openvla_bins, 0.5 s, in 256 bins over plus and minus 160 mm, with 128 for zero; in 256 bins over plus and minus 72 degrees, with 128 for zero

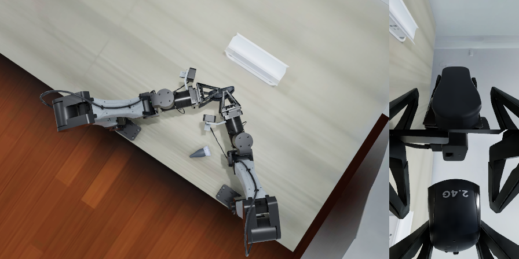R 103 -125 924, -30 -95 -2, 1 2 -100, 52. L 70 -126 926, 98 -19 3, 2 -6 -100, 98. Camera 1157, 0 -5 -100

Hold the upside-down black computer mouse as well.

128 127 129 127 127 128 29 129 128 127 128 128 128 151
